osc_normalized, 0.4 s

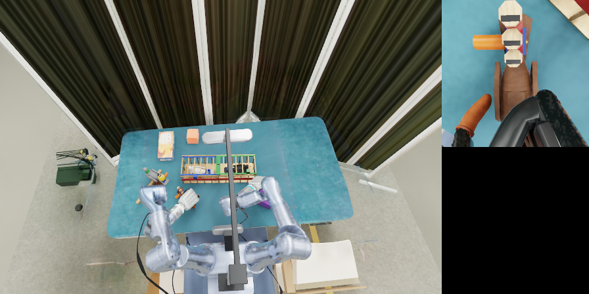R 335 -206 113, 1 0 -100, 87 -49 1, 84, tips -45 75 131, -58 146 142, -43 77 79, -57 76 66, -73 78 57. L 318 201 61, 8 7 -99, 61 -80 -1, 62, tips 17 84 130, 34 141 143, 30 84 80, 44 81 69, 59 84 56. Camera -103 22 1354, 51 -1 -86, -6 -100 -2

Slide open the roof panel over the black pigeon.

[0.238, 0.151, 0.173, 0.329, -0.086, 0.252, -0.23, 0.013, 0.042, -0.027, -0.007, -0.067, 0.002, 0.000, 0.000, 0.000, 0.000, 0.000, 0.000, 0.000, 0.000, 0.000, 0.003, 0.003, 0.007, -0.002, -0.005, -0.001, 1.00, -0.007, 0.025, -0.023, 0.004, -0.040, -0.001, 0.000, 0.000, 0.000, 0.000, 0.000, 0.000, 0.000, 0.000, 0.000]
